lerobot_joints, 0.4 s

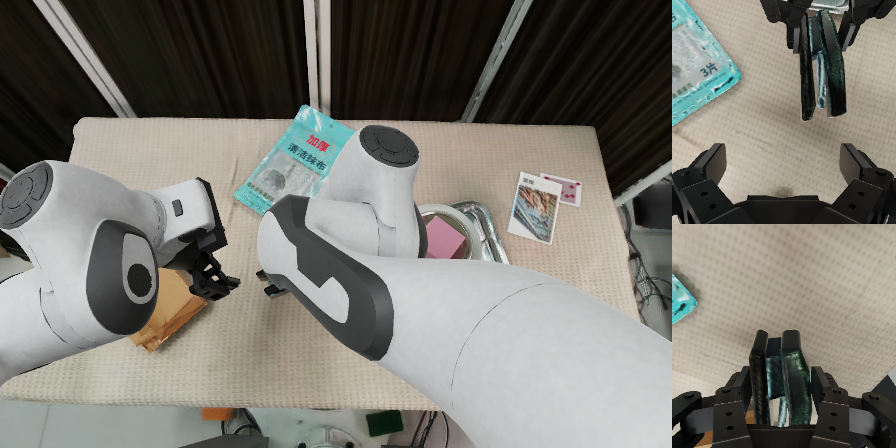R joints -2 2 31 -139 28 138 26, 398 32 159, -15 29 -94, -89 -45 0, 43. L joints -6 -25 -1 -161 -31 141 38, 385 161 215, 13 -33 -93, -91 -40 1, 85. Camera 183 -21 892, 37 2 -93, 6 -100 1
{"right_j1.pos": -1.7, "right_j2.pos": 2.1, "right_j3.pos": 30.8, "right_j4.pos": -139.1, "right_j5.pos": 28.0, "right_j6.pos": 138.3, "right_j7.pos": 25.8, "right_grip.pos": 50, "left_j1.pos": -5.6, "left_j2.pos": -25.3, "left_j3.pos": -0.9, "left_j4.pos": -160.5, "left_j5.pos": -31.0, "left_j6.pos": 141.4, "left_j7.pos": 38.1, "left_grip.pos": 99}

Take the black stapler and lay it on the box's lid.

{"right_j1.pos": -0.2, "right_j2.pos": 4.0, "right_j3.pos": 31.7, "right_j4.pos": -136.7, "right_j5.pos": 28.0, "right_j6.pos": 139.2, "right_j7.pos": 31.3, "right_grip.pos": 3, "left_j1.pos": -9.1, "left_j2.pos": -27.9, "left_j3.pos": 0.1, "left_j4.pos": -164.3, "left_j5.pos": -36.6, "left_j6.pos": 144.3, "left_j7.pos": 41.6, "left_grip.pos": 99}
